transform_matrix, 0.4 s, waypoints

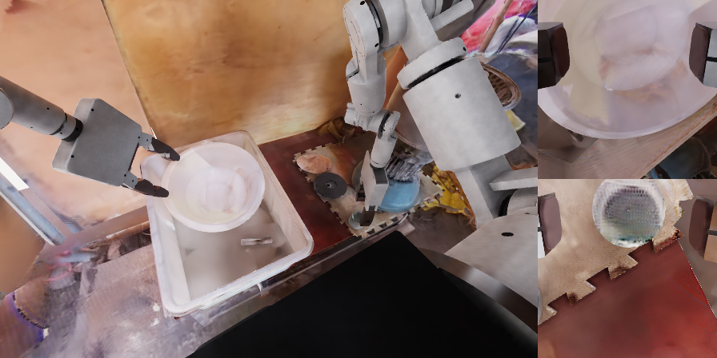R 344 -628 92, -3 -14 -99, -81 59 -6, 101. L 616 9 383, 25 -39 -88, 64 -61 46, 101. Base. Head -29 48. Camera 54 -29 896, 58 -32 -75, -48 -88 0
right matrix: -0.588 -0.809 -0.030 0.344 -0.799 0.586 -0.138 -0.628 0.129 -0.057 -0.990 0.092; gripper: 0.101
left matrix: 0.723 0.643 0.254 0.616 0.685 -0.614 -0.392 0.009 -0.096 0.457 -0.884 0.383; gripper: 0.101
base: 0.000 0.000 0.000
head: -0.505 0.838

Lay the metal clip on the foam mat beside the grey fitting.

right matrix: -0.861 -0.503 0.077 0.431 -0.504 0.864 0.012 -0.517 -0.073 -0.028 -0.997 0.154
left matrix: 0.722 0.644 0.254 0.616 0.685 -0.614 -0.391 0.009 -0.096 0.457 -0.884 0.383
head: -0.503 0.840
